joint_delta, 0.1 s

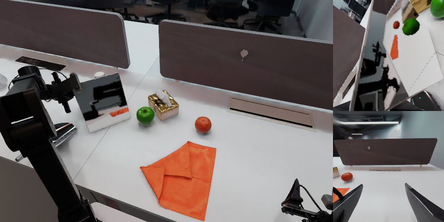R joints -3 2 1 5 -4 1, 246 -296 180, 100 2 3, 2 -100 1, 88. L joints 51 111 91 -35 45 92, 413 572 148, 77 -17 -62, -58 -58 -57, 3. Camera -72 19 697, 66 21 -73, 30 -95 0

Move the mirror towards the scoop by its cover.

L500499497498492498497
